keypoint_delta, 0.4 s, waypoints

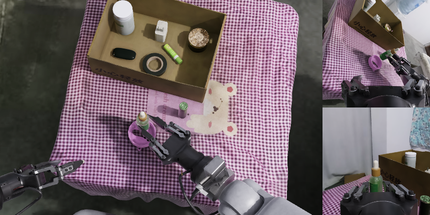R -41 1079 309, -72 21 66, 68 3 73, 30. L -195 1008 198, 68 58 45, 69 -71 -14, 87. Camera 1172, 0 95 30, 100 0 0

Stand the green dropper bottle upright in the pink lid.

R500518501505497506489495491 L500500500503497500497503501
